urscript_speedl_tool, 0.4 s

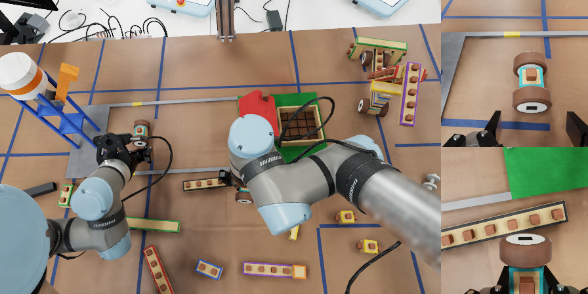R 28 739 212, 0 100 0, 99 0 -12, 32. L -296 773 351, -2 71 71, 100 0 3, 67. Camera 828, -5 91 41, 100 5 0

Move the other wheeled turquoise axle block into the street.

speedl(in_tool([0.043, -0.036, -0.004, 0.00, 0.00, -0.04]), a=5) # right
rq_move(254) # right
speedl(in_tool([0.000, 0.000, 0.000, 0.00, 0.00, 0.00]), a=5) # left
rq_move(59) # left
